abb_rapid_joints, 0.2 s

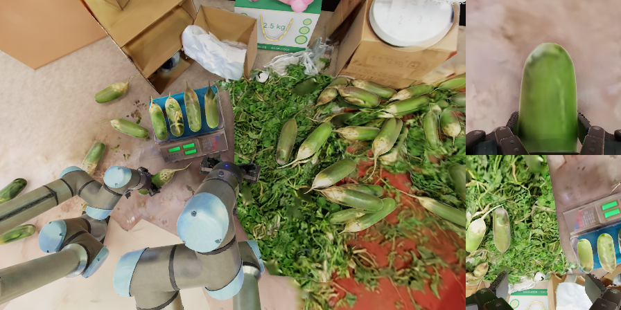R joints -72 -53 -112 -78 80 18, 368 -366 429, 48 -1 -88, 2 100 0, 87. L joints -114 -90 -141 -40 90 24, 260 33 30, -1 1 -100, 74 68 0, 67. Camera 278 -426 1029, 17 11 -98, 16 -98 -8
T_ROB_R: MoveAbsJ [-72.0,-52.7,-111.8,-78.3,80.3,17.9], vmax, fine, tool0;
T_ROB_R: g_MoveTo 87.4;
T_ROB_L: MoveAbsJ [-114.4,-90.0,-140.9,-39.7,89.7,23.8], vmax, fine, tool0;
T_ROB_L: g_MoveTo 66.7;

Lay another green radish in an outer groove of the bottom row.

T_ROB_L: MoveAbsJ [-114.4,-89.8,-140.7,-39.9,89.7,23.8], vmax, fine, tool0;
T_ROB_L: g_MoveTo 42.7;
